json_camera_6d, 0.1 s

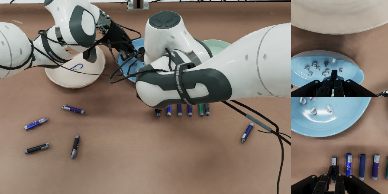R 39 30 982, 0 55 83, 100 -1 1, 12. L -30 -143 1078, 58 35 74, -20 -81 54, 3. Camera 854, 1 -55 -83
{"right": {"position": [0.039, 0.030, 0.982], "rotation": [-0.013, -0.832, 0.555, 1.000, -0.009, 0.011], "gripper": 0.012}, "left": {"position": [-0.030, -0.143, 1.078], "rotation": [-0.791, 0.464, 0.399, -0.205, -0.815, 0.543], "gripper": 0.003}}

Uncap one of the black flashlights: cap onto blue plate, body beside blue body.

{"right": {"position": [0.041, 0.029, 0.989], "rotation": [-0.013, -0.832, 0.555, 1.000, -0.006, 0.014], "gripper": 0.000}, "left": {"position": [-0.035, -0.144, 1.083], "rotation": [-0.792, 0.470, 0.389, -0.214, -0.811, 0.544], "gripper": 0.000}}
